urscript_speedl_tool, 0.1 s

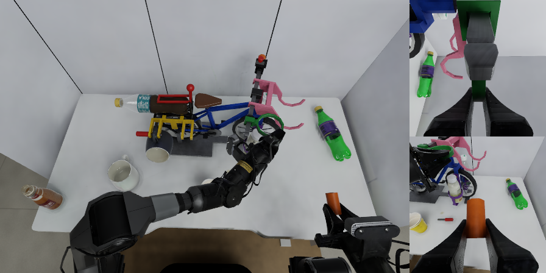R 291 556 117, -7 47 88, 100 0 8, 24. L 191 550 312, 70 0 72, 0 -100 0, 12. Camera 850, -1 87 49, 100 1 0

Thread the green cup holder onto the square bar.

speedl(in_tool([0.000, 0.000, 0.000, 0.00, 0.00, 0.00]), a=5) # right
rq_move(231) # right
speedl(in_tool([0.003, 0.000, 0.006, 0.00, 0.00, 0.00]), a=5) # left
rq_move(255) # left
